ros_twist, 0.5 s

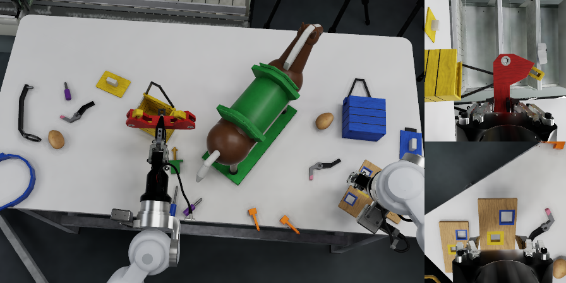R 448 -404 77, 24 -11 -96, 53 85 3, 64. L 564 91 185, 100 0 9, -9 -3 100, 26. Camera 184 -41 1081, 35 1 -94, 4 -100 0

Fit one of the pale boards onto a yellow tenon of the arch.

right_twist: {linear: {x: -0.018, y: 0.106, z: 0.193}, angular: {x: 0.26, y: -0.22, z: -0.21}}
right_gripper: {position: 0.023}
left_twist: {linear: {x: 0.000, y: 0.000, z: 0.000}, angular: {x: 0.00, y: 0.00, z: 0.00}}
left_gripper: {position: 0.000}
